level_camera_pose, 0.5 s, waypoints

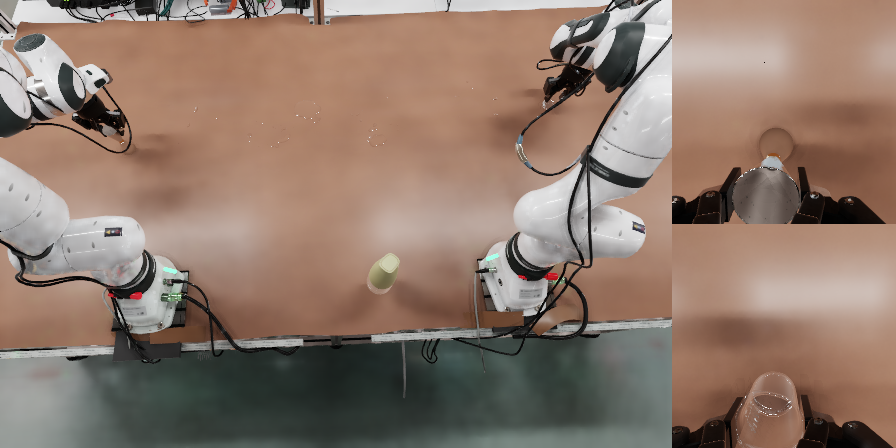R 748 1070 858, 0 100 0, 100 0 6, 49. L -688 1014 681, 0 100 1, 100 0 5, 49. Camera 1113, 0 94 35, 100 0 0
R687768465500600500600500506049 L328754420500600501600500505049

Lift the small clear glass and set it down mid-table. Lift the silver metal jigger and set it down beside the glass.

R687750465500600500600500506009 L328735420500600500600500505008
